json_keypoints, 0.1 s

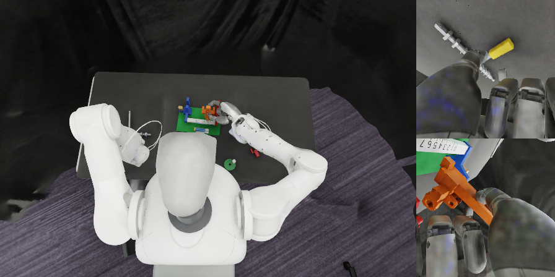R 473 -68 123, 10 86 -50, -99 13 3, 14, tips -36 -87 193, -34 -107 192, -17 -77 100, 3 -78 93, 23 -84 83. L 325 330 54, 16 -4 -99, 0 100 -4, 34, tips -46 73 199, -44 116 198, -20 75 101, 1 77 96, 18 80 85. Camera -9 -42 1240, 30 -2 -95, -2 -100 1
{"right": {"points": [460.7, -171.4, 182.4, 489.3, -70.2, 122.4, 456.0, -65.8, 123.3], "thumb": [-35.5, -87.5, 192.8], "index": [-33.9, -107.3, 192.2], "middle": [-17.2, -77.3, 99.8], "ring": [2.7, -78.4, 93.2], "little": [22.6, -83.7, 83.4]}, "left": {"points": [306.3, 334.1, 172.1, 325.1, 356.4, 52.6, 325.3, 302.8, 54.7], "thumb": [-46.1, 73.4, 198.5], "index": [-43.8, 115.7, 198.5], "middle": [-19.7, 74.9, 100.6], "ring": [0.8, 77.0, 95.7], "little": [18.1, 80.3, 85.4]}}

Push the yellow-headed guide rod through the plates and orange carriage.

{"right": {"points": [460.7, -171.5, 182.5, 482.5, -69.3, 122.6, 462.7, -66.7, 123.2], "thumb": [-35.6, -87.3, 192.9]}, "left": {"points": [303.9, 334.6, 170.0, 321.7, 359.3, 50.6, 322.1, 302.8, 52.3], "thumb": [-46.1, 73.5, 198.5], "index": [-43.7, 115.6, 198.4], "ring": [0.8, 76.9, 95.7], "little": [18.0, 80.4, 85.3]}}
